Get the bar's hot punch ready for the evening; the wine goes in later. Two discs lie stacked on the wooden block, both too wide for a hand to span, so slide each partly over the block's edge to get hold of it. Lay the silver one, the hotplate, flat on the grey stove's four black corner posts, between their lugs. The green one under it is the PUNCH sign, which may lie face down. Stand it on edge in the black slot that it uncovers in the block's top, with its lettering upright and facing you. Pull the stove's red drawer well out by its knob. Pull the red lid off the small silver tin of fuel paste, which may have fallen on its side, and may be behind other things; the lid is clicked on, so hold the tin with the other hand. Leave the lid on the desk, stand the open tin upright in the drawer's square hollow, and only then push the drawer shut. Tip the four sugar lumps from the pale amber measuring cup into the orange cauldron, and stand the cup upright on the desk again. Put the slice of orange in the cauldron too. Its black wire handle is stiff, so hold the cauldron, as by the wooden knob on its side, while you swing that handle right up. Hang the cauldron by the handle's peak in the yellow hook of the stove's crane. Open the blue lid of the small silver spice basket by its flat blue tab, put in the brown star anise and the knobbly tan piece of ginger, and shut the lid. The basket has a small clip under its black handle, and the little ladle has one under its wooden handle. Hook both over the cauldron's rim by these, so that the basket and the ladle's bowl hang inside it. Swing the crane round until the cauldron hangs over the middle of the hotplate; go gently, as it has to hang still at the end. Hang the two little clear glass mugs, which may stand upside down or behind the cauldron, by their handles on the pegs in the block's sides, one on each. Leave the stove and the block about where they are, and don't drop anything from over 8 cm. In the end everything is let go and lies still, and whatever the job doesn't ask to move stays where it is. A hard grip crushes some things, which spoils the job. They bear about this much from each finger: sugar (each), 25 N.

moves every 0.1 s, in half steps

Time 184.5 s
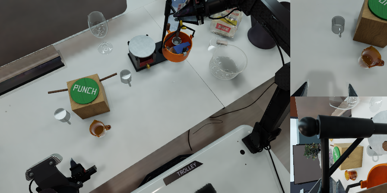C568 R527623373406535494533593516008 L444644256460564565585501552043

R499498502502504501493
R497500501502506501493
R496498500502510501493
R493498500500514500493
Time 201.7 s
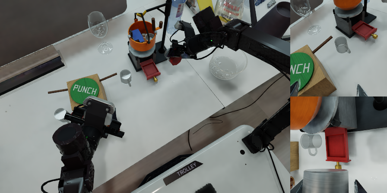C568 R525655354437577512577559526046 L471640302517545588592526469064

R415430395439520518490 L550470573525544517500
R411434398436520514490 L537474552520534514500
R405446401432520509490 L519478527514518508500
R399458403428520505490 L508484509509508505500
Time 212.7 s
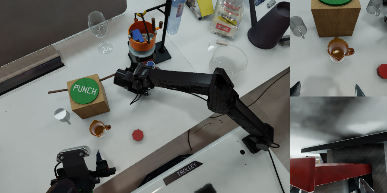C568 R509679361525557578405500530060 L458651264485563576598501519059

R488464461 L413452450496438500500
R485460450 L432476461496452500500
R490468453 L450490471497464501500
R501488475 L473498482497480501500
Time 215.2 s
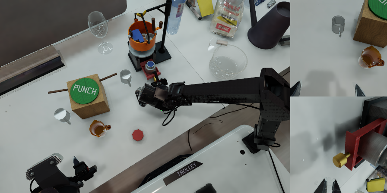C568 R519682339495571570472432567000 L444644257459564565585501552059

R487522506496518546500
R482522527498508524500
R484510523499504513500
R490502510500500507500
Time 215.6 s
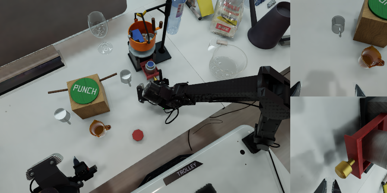C568 R518686341489571569487430570000 L444644257459564565585501552059

R488496500
R491496499
R491494499
R491494499
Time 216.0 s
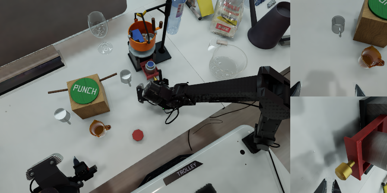C568 R518686341488571569487430570000 L444644257459564565585501552059

R493494500
R496496500
R497496501
hold
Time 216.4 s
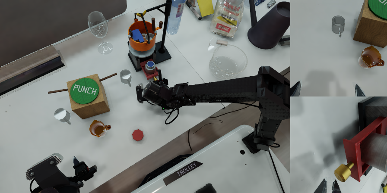C568 R517686341488571570488429570000 L444644257459564565585501552059

hold
R490498517
R482496538
R478500550
R482504552
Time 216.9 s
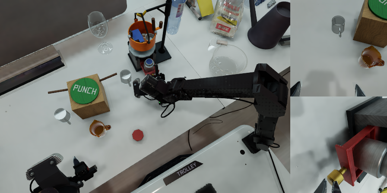C568 R513685348486571569488429570000 L444644257459564565585501552059

R482504552
R480504551
R482504547
R486504540
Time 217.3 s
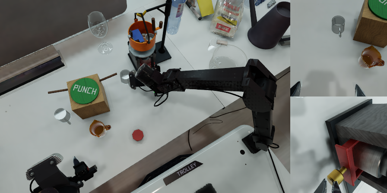C568 R509685357486571569489429570000 L444644257459564565585501552059

R491504532
R494504527
R497504517
R499504509
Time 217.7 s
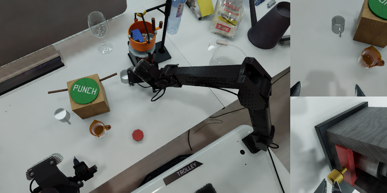C568 R508685360487571569487430570000 L444644257459564565585501552059

R500504507
R500504507
R500504507
R499504506
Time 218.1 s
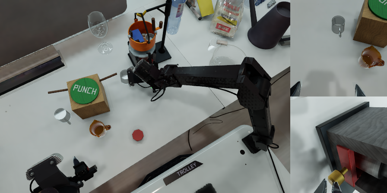C568 R508686360487571569487430570000 L444644257459564565585501552059

R500502504
R501498505
R501498505
R501498505
R501498505
R501498505
R502498504
R502498504
R501498505
R502498504
R510484478502502504500
R518470453503504506500
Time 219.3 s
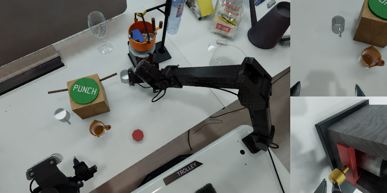C568 R509684360487570571490428569000 L444644257459564565585501552059

R499468449496510535540
R470480448487510562540
R454490455481510577540
R449486457480508583534
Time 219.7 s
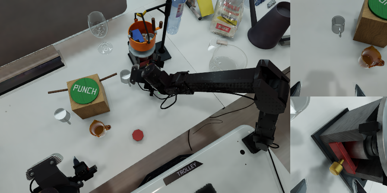C568 R506680354469563571524433570052 L444644257459564565585501552059

R444484456477504584521
R443484455477500584508
R444488454475496583500
R444492454474494582500
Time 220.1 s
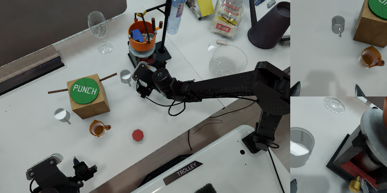C568 R498678350443546568557463573066 L444644257459564565585501552059

R447502456476490574500
R453516457477488563500
R463522460482486547500
R470522464484486535500
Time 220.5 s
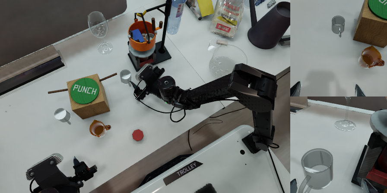C568 R492680347428527563564494576066 L444644257459564565585501552059

R479514469489488519500
R485510473494490506500
R489510475496490500500
R491514476495490497500
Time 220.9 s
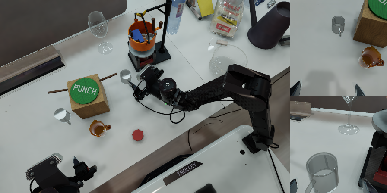C568 R491679347425523563564500577066 L444644257459564565585501552059

R491516476496490495500
R491516476496490495500
R493514480496492495500
R496510486498494496500
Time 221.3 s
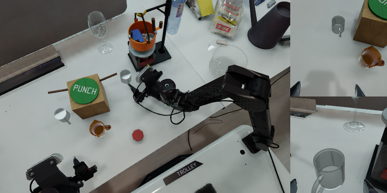C568 R490681344423525559561500579066 L444644257459564565585501552059

R499506495
hold
hold
hold
R476510518
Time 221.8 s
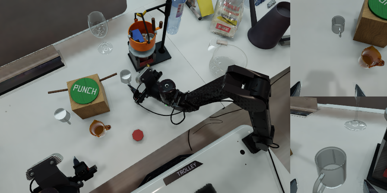C568 R489682344423525559561500579066 L444644257459564565585501552059

R451520536500502500500
R451518541
R460510537
R478502522
